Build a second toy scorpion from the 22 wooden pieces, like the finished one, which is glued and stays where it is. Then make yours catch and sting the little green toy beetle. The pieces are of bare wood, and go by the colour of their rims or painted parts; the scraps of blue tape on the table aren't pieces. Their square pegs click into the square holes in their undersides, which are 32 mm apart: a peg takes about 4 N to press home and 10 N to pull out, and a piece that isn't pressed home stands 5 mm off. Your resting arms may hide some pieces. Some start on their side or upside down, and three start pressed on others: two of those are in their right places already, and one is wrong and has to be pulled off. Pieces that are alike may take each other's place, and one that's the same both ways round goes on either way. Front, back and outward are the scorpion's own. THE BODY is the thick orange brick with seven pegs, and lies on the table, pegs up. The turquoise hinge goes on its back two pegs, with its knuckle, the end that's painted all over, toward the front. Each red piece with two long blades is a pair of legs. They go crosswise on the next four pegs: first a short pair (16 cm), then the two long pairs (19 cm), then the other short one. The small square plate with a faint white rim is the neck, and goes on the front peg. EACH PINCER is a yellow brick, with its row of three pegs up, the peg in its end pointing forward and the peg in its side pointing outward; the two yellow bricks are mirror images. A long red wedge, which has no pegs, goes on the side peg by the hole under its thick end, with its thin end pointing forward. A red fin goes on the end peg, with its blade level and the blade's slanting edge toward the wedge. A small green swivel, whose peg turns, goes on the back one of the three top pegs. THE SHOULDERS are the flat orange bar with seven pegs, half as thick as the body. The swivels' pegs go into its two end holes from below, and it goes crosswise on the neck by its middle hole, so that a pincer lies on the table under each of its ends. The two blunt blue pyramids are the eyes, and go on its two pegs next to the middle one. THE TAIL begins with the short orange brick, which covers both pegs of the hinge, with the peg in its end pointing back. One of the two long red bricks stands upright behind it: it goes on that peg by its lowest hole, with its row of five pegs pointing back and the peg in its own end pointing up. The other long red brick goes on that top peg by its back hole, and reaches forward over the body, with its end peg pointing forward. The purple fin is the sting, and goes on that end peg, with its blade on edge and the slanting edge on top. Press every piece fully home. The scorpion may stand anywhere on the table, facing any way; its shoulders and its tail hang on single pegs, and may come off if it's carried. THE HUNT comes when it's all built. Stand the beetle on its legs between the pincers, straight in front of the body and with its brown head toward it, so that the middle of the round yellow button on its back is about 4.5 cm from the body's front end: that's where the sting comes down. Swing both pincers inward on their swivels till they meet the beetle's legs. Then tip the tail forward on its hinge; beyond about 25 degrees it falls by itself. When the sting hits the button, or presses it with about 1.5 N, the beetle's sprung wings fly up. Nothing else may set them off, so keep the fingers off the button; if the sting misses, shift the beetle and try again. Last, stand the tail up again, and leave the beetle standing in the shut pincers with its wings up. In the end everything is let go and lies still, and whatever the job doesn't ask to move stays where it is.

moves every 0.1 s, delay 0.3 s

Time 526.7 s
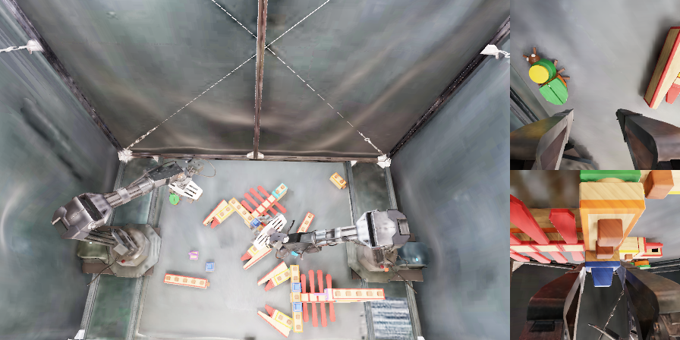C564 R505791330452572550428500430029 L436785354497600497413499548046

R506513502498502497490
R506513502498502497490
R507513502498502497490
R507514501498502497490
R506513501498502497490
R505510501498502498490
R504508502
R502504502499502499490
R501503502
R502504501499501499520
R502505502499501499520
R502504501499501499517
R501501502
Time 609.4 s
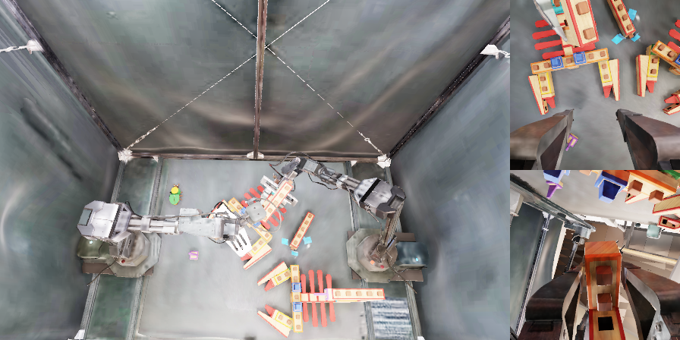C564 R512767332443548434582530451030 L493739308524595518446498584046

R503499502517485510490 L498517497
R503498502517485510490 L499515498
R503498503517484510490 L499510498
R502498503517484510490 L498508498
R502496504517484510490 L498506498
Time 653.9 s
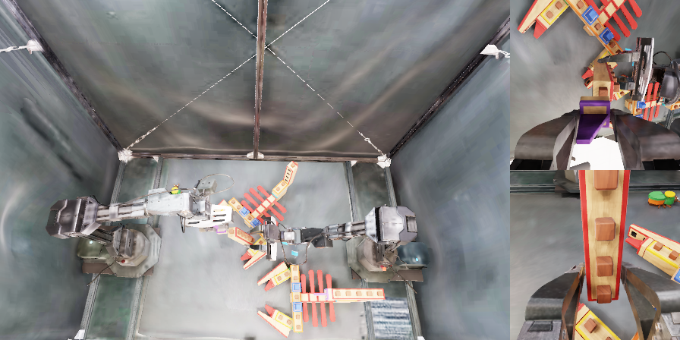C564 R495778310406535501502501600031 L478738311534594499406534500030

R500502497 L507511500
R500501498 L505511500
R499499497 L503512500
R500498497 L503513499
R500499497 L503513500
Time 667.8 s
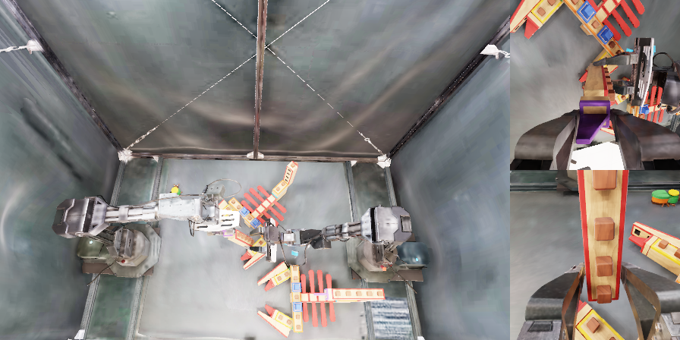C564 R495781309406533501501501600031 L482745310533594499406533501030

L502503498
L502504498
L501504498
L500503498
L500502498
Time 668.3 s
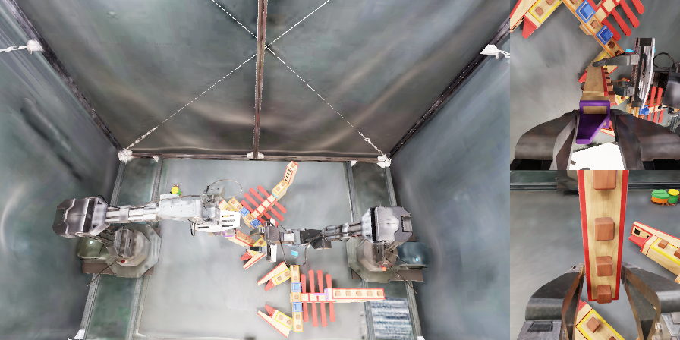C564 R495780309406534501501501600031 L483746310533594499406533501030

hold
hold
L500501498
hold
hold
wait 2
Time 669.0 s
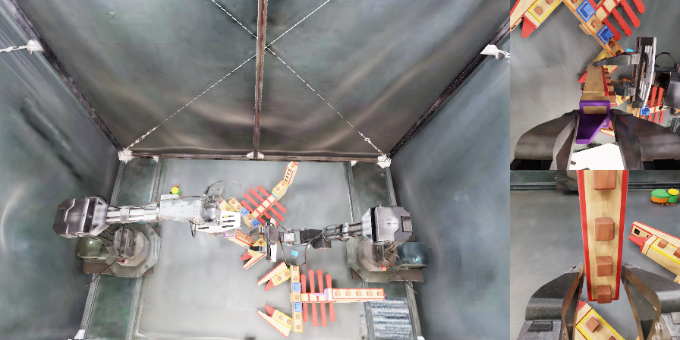C564 R495781310406534501501501600031 L483747310533594499406533501030

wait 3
L500500500
L501500501
L501500501
L501500501
L502500502
L501499502
L501500501
L501501501
L501501501
L502502501
L502503501499499501490
L501503502
L501502502
L500501502
hold
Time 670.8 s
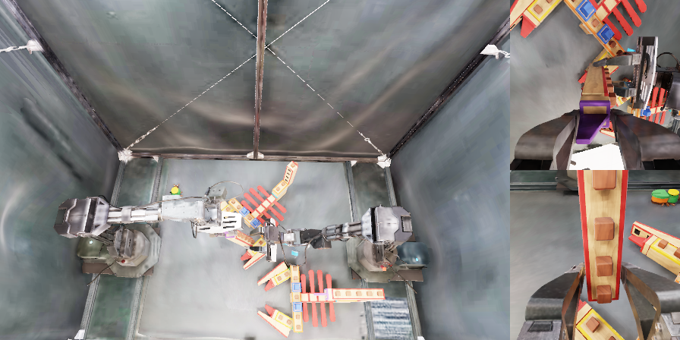C564 R495781310406534501501501600031 L484749309533595499405533501030

L501500502
hold
L501500502
hold
L501500502
L501500502
L501500502
hold
L500500502
L500500502
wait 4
R498497499 L501501501
R498494499500500501490 L500504501
R497490498500500502490 L500506500501500501490
R495486498501500503490 L501508501502500501490
R494484497501499504490 L502509501501500503490
R493481498501499505490 L501509501499500504490
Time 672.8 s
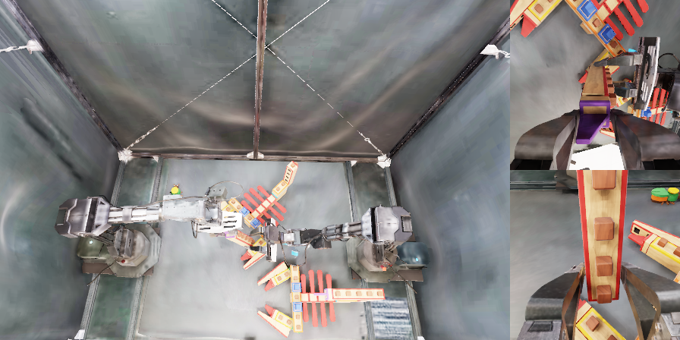C564 R495781310406534501501501600031 L484749310532595499405532500030

R492479498501499505490 L501509500498501503490
R492477497501499506490 L501510501498501501490
R492477497500499506490 L500510500499501499490
R492477498500499506490 L498510499501500499490
R492477498500499506490 L497509498
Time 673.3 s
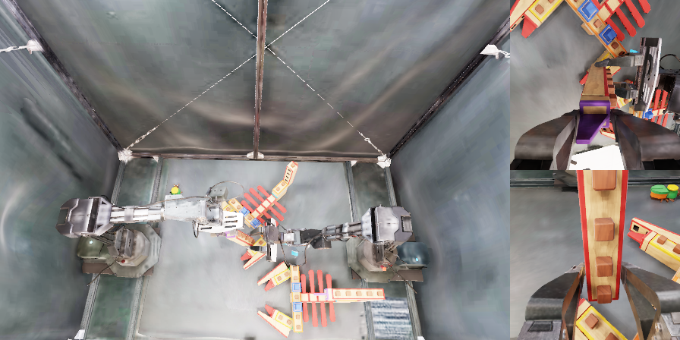C564 R495782310407536501502501600031 L484750310531595498405531500030

R492477498501499507490 L497508496501500503490
R492477498501499507490 L497507498501501504490
R492477498501499507490 L499506500501501504490
R492477498501499506490 L499507500501501504490
R492477498500499506490 L498507499501501503490
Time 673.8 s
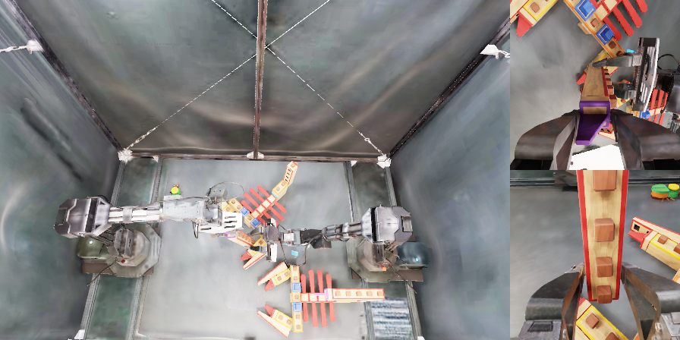C564 R495782310407536501502501600031 L485751310534594498406534499030

R492478498500500506490 L498507499
R492478498501499506490 L498507499
R492477498501499507490 L498507500
R492477499501499507490 L498507500
R492476498501499507490 L498507500
R492477497501499506490 L499507499
R492478498500499506490 L498507500
R492477498500499506490 L498507500
R493481498500500505490 L499504499
R494484499501500505490 L499503498500501502490
R495488499501500504490 L500501499
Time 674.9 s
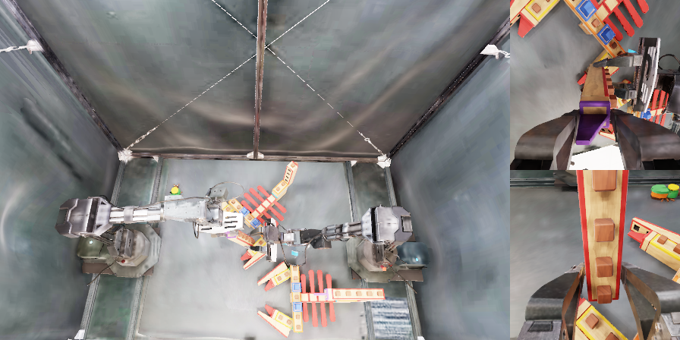C564 R495782310407536501502501600031 L485751310533594499406533499030

R497491499500500503490 L500500498500501500490
R497491498500499503490
R497494498 L500500499
R499497499500499501490 L500499499
R499497499
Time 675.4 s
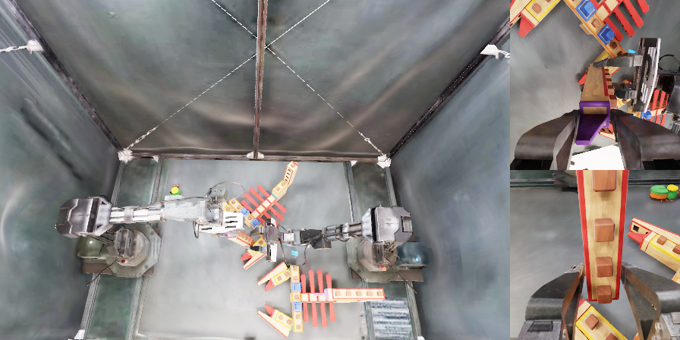C564 R495781310406535502502501600031 L485751310533595499405533499030

R500500500 L500498499
R501502499500500500490 L500498499501501500490
R501503499 L500497500
R502505499 L500497499
R502506499 L500497499
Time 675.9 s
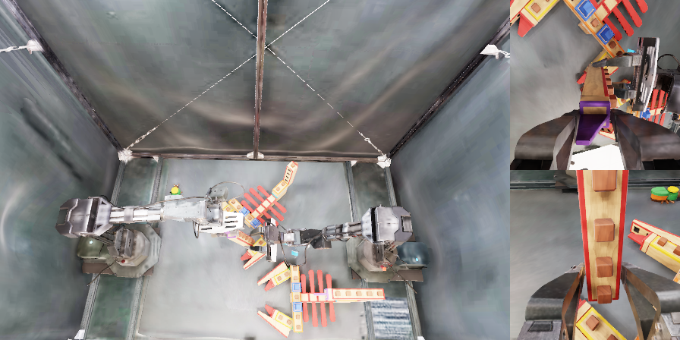C564 R495781310406535501502501600031 L485750310533594499406533499030

R501505499 L499498498
R502505499
R501505499 L500498499
R502505498 L500498498
R501505499 L500498498
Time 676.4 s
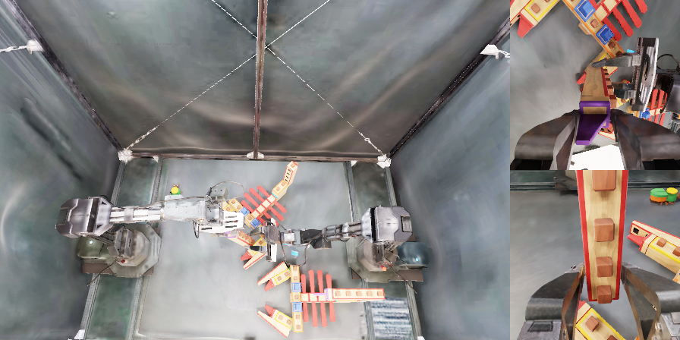C564 R495781310406534501502502600031 L485750310533594499405533500030

R502505499 L500497498
R501505498 L499498498
R501505499 L500498499
R502506499 L500498498
R502505499 L500498498
R502505499 L500498498
R502506499 L499498498
R502506499 L500497498
R502505499 L500497498
R502505499 L499499498
R502505499 L499499499
R502505498 L500498499
R502505499 L500498499
R502505499 L499497499
R502505499 L500498499
R502505499 L500498499
R501504498
R501504499 L500497499
R502505499 L499497499
R502507499500499497490 L500497499500500499490
R504511499500499496490 L501494499
R504511499500500496490 L501495499
R504512499500500496490 L501493500500500498490
R505515499500500495490 L501492499
R505515500500500495490 L502491499500500497490
R505516499500500495490 L502491499500500497490
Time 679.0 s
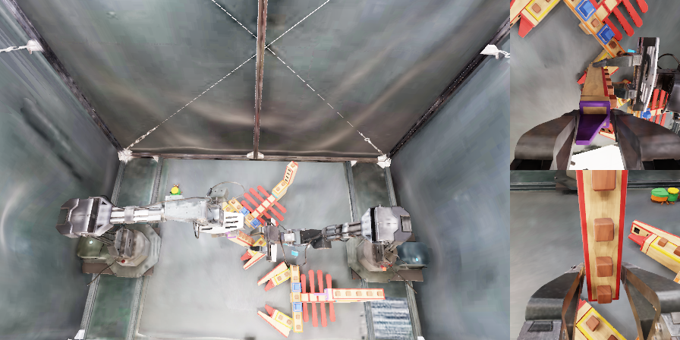C564 R495781310406534501502502600031 L485750310532595499405532500030

R505516500500500495490 L501491499500500497490
R504514500500500496490 L501491499500501497490
R505515500500500496490 L501491499500501497490
R505515500500500495490 L501491499
R505515499500500495490 L501491499
R504514500501500495490 L501491499
R505515500500500495490 L501491499500500497490
R505515499500500495490 L501491500
R505515499500500495490 L501492500
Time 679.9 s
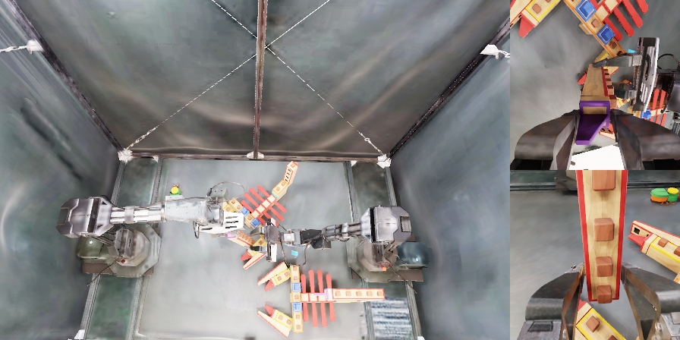C564 R495781310406533501502502600031 L485750310532595499405532500030

R505514499500500495490 L501491499
R505514499500500495490 L501492499
R505514499500499495490 L501492499
R505515499500500495490 L501491499
R505515500500500495490 L501491500500500497490
R504514500500500495490 L501491499500500497490
R503509499500500497490 L501493499
R501505499501500498490 L501496501500500498490
R502505499 L501496501
R501503499 L500498500
R501503499 L501498500500500499518
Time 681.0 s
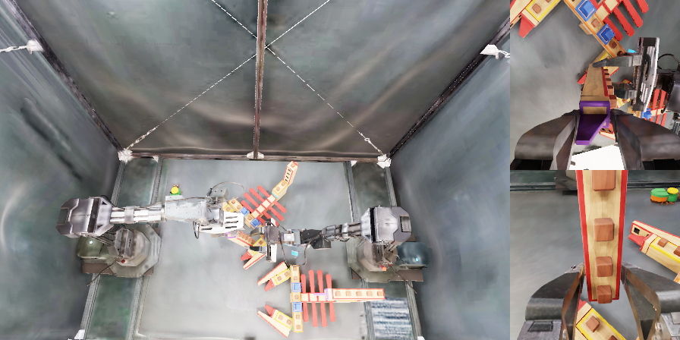C564 R495781310406533501502502600031 L485750310532595499405532500030

R500502498 L500498501500500499518
R501503499 L500498500500500499515
hold
L500498501
L500498500
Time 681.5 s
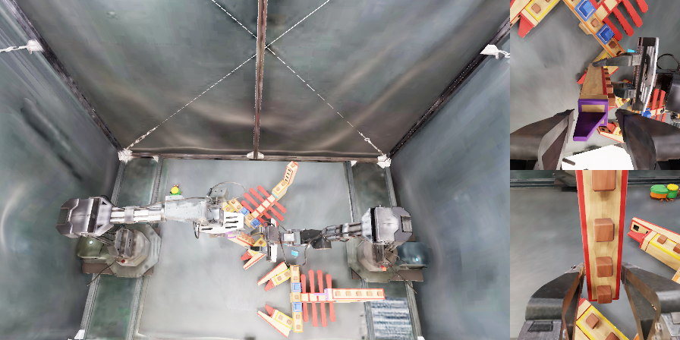C564 R496782310407536502502501600031 L485750310532595499405532500046

R500500498 L500498500
R499499498 L499493500
L497490500
L494481500
L492475499
L491471499
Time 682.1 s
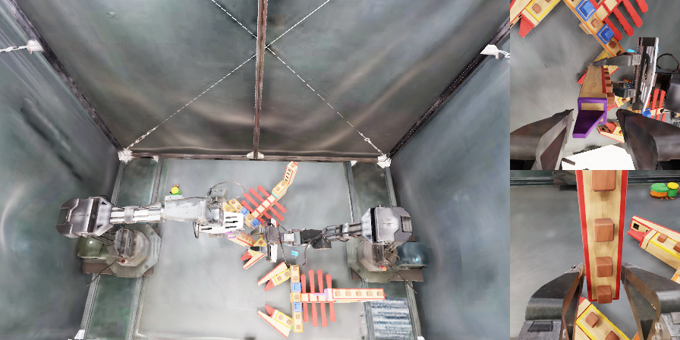C564 R496782310407536502502501600031 L485749310532595499405532500046

L490470499
L491473499
R499498499 L492474499
R499499499500499501490 L493479499
L493481499
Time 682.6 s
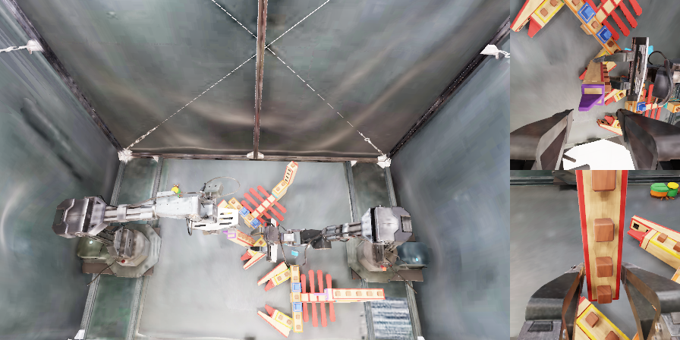C564 R496782310407536502502501600031 L481739310532595499405532500046

R499499502501500500490 L495488500
R498500503502500498490 L498494500
R497499507504500496490 L500497500
R495495509506500496490
R495491514509500495490
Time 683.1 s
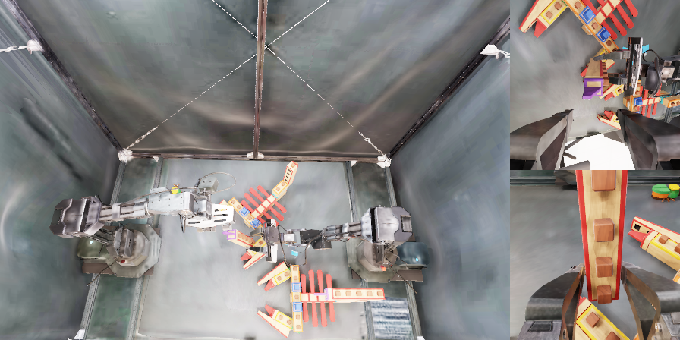C564 R496782310407536501501500600031 L478732309533595499405533500046

R495488517510501494490
R495484521512501491490
R497482523513500490490
R500481525513500488490
R502481526513499486490
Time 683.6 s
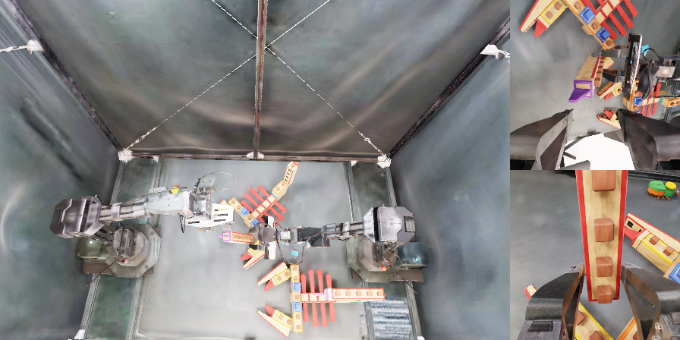C564 R494782313411546505499488599031 L478731309533595499405533500046

R506482524512498484490
R508481523512497484490
R513479521510497483490
R516478520508497483490
R519475519508496483490
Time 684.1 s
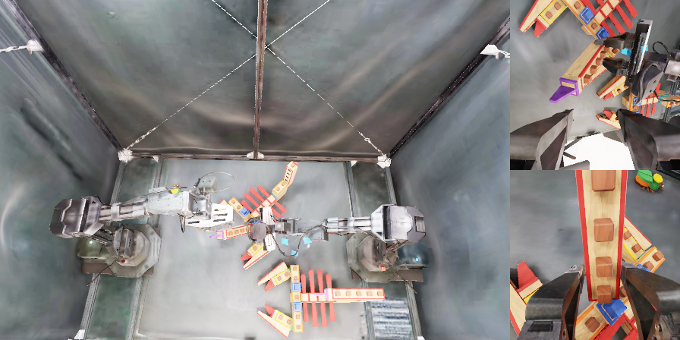C564 R496777321423563513489468594031 L478731309533594499406533500046

R520473518507495483490
R524470517506494482490
R526469516505493482490
R529467513504493483490
R531467511503493483490
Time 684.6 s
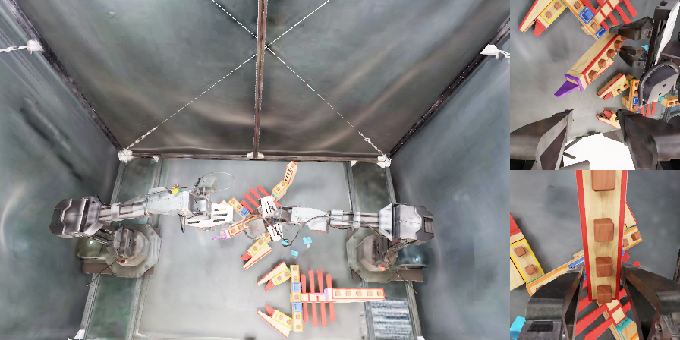C564 R505769328445582516466461586031 L478731309533594499406533500046

R521475507501496489490
R521475507500495490490
R525472507499494488490
R523474507499495489490
R524472506499495490490
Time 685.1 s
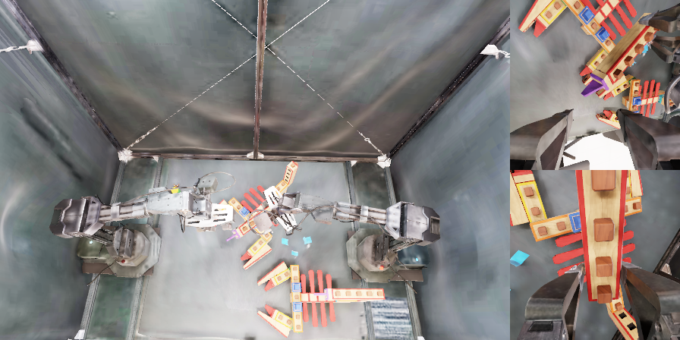C564 R515760331463592515448466579031 L478731309533594499406533500046

R527470504498493489490
R526471504498494490490
R527469504498494490490
R528469504497494489490
R528467504496494489490
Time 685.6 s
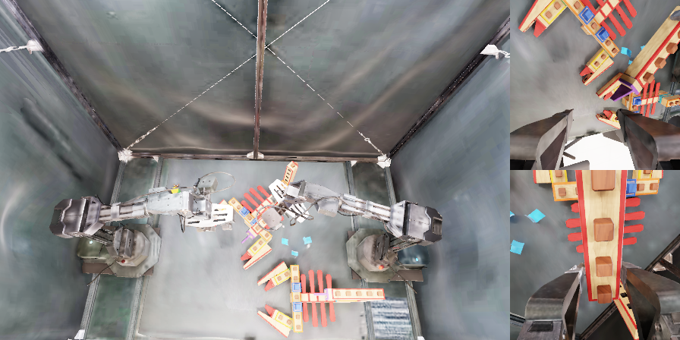C564 R526749333479597510434478572031 L478731309533594499406533500046

R529466506495494490490
R528466506495493490490
R528468507495494490490
R521471515494496490490
R514474524494499491490
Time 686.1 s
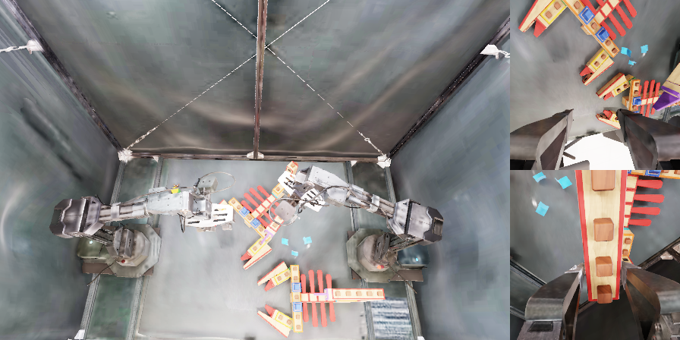C564 R538736334494600505423492563031 L478731309533594499406533500046

R509479525495501493490
R500490530497503497490
R491499534498505499490
R488504534499506500490
R489508535500507501490
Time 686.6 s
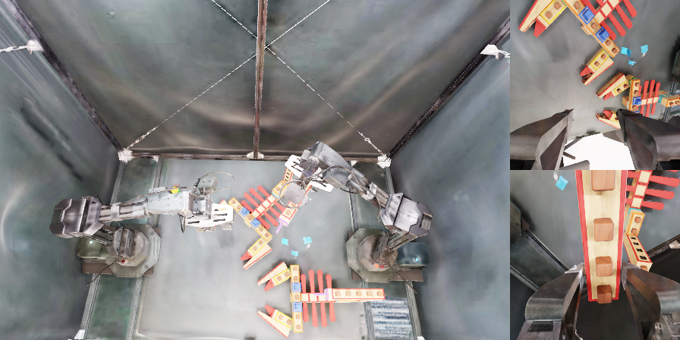C564 R545723342504600499420504559031 L478731309533594499406533500046

R489511537500507501490
R492510531500506501490
R494514531500506501490
R493517532501506502490
R494523532500506501490
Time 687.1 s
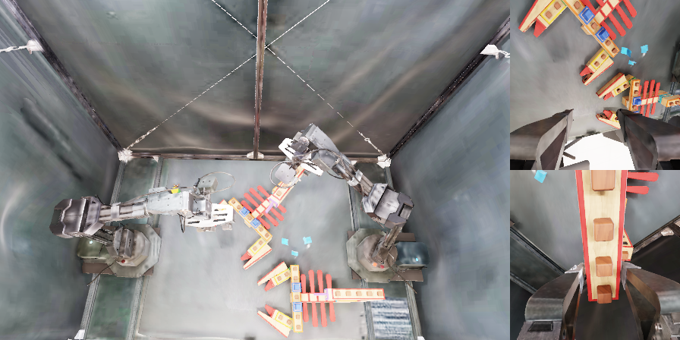C564 R540725356503600499425503566031 L478731309533594499406533500046

R497524529500506501490
R499517519500504500490
R501518513
R502521509499502499490
R503519507
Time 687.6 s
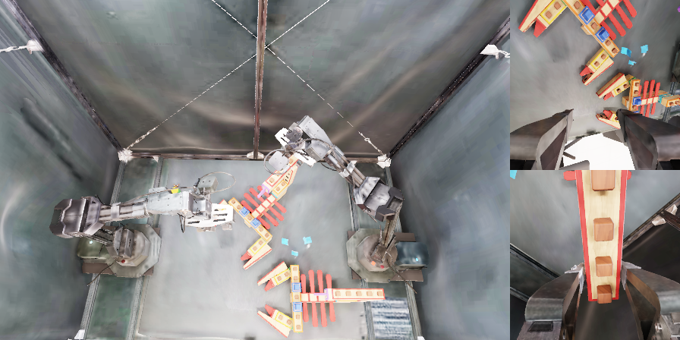C564 R537732369500600501430499572031 L478731309533594499406533500046

R504516505
R505513503
R505511501
R506504501
R505501500
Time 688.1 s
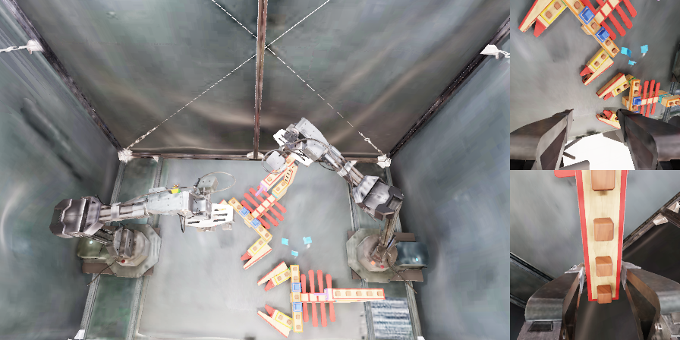C564 R536740372501600501431500573031 L478731309533594499406533500046

R505502500
R505504500
R505501500
R505500500
R505500500
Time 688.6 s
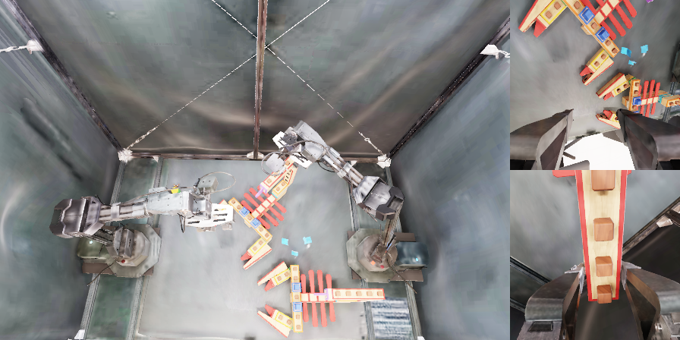C564 R536745372501600500431501573031 L478731309533594499406533500046

R505499500
R505498500
R505495499
R505495500
R505495499
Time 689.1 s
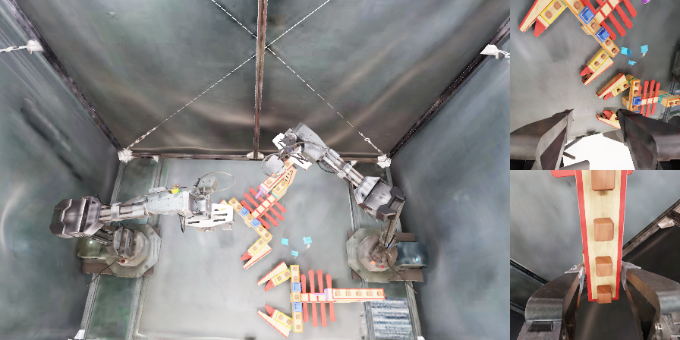C564 R536747372501600500431500573031 L478731309533594499406533500046

R505495500
R505495500
R505495500
R505495499
R504496499
R504496500
R504495500
R505495500
R504495500
R505495500
R504495500
R505495500
R504496499
R504495500
R505495500
R505496500
R505495499
R505495500
R505496500
R504497500
R503497500
R502496499
R503498498
R503499496499501499490
R503499495
R502498496
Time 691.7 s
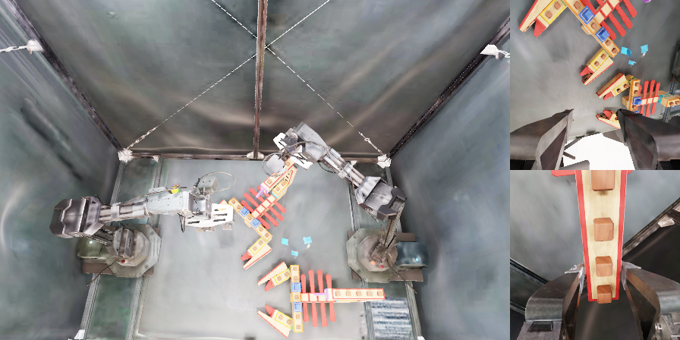C564 R537747372501600501432500573031 L478731309533594499406533500046

R501500497
R501499497
R502498498
R502498498
R502498498
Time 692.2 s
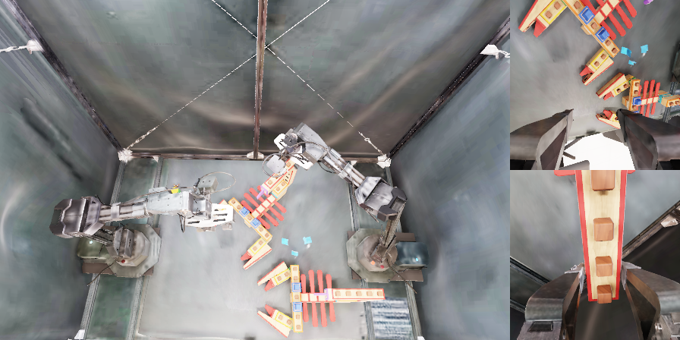C564 R537747372502600500432502573031 L478731309533594499406533500046

R501497497
R501497497
R501497497
R501497498
R501497498
R501497498
R501497498
R501497498
R501497498
R501498498
R501497498
R502497498
R501497498
R501497498
R501497497
R501497497
R500497497
R501497498
R501498498
R501497498
R501498498499501500490
R501500498
R500501498499501499490
R500500498
R500502498
R499503499498500499490
R500504499
R499505500
R498505500
R498505500
R498505499
R499505500
R499506499
R499505499
R499505499
R500505500
R500505499
R500505499
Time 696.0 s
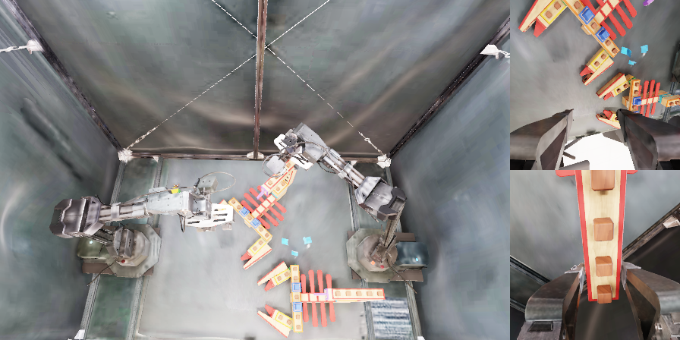C564 R537748371503600499432503573031 L478731309533594499406533500046

R499504500
R500505499
R499504499
R499504499
R500505499
R500505499
R500504499
R500504500
R500504499
R499504499
R499504499
R500504499
R499504500
R499505499
R499505499
R499504499
R499504499
R500504499
R499504500
R499504499
R499506500498501498490
R500505500
R500505500
R499504499
R499505499
R500505500
R499505499
